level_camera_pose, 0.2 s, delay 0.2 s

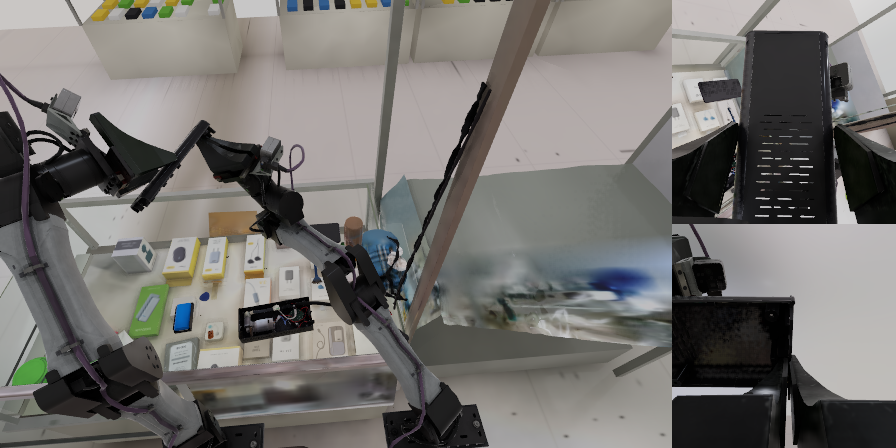R -266 406 548, -48 -88 6, 33 -11 94, 2. L -309 391 457, 58 19 79, 66 -68 -32, 84. Camera 861, -1 77 63, 100 2 0
R433601387452412506533489594002 L423598364558519579566432468084

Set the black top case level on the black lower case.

R434599386456410506537488592000 L424596363559518579567435465043
